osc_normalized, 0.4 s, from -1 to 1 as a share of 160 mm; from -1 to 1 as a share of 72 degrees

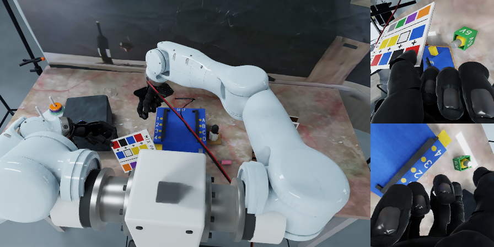R 420 138 189, -78 10 -61, -62 -23 75, 23, tips -28 -125 201, -5 -157 188, -7 -127 124, 12 -123 117, 18 -112 91. L 304 221 188, -34 -92 -18, 86 -23 -46, 1, tips 4 140 203, 13 139 187, 4 121 123, 13 120 110, 28 119 94. Camera -191 -32 915, 64 2 -77, 7 -100 3

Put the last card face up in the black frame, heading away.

[0.000, 0.000, 0.000, 0.000, 0.000, 0.000, 0.46, 0.000, 0.000, 0.000, 0.000, 0.000, 0.000, 0.000, 0.000, 0.000, 0.000, 0.000, 0.000, 0.000, 0.000, 0.000, -0.294, -0.373, -0.042, -0.437, 0.185, 0.027, 1.00, 0.000, 0.000, 0.000, 0.000, 0.000, 0.000, 0.000, 0.000, 0.000, 0.000, 0.000, 0.000, 0.000, 0.000, 0.000]
